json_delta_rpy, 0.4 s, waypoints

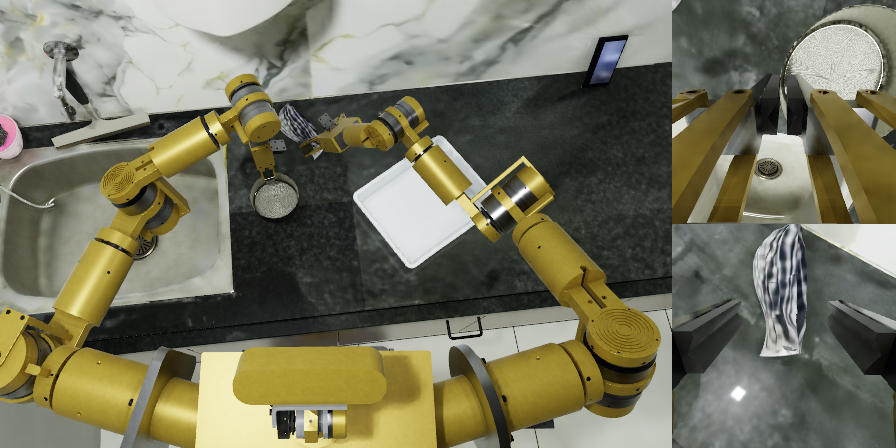R 626 26 62, 44 38 -82, 64 -77 -2, 71. L 484 134 122, -1 0 -100, -95 -30 1, 5. Camera -34 -29 1328, 31 0 -95, -1 -100 -1

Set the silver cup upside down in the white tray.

{"right": {"position": {"x": -38.2, "y": -61.1, "z": 66.3}, "rotation": {"roll": 6.2, "pitch": 4.8, "yaw": -0.3}, "grip": 0.80}, "left": {"position": {"x": 0.0, "y": -5.2, "z": -0.3}, "rotation": {"roll": -0.6, "pitch": 0.0, "yaw": 0.9}, "grip": 0.00}}
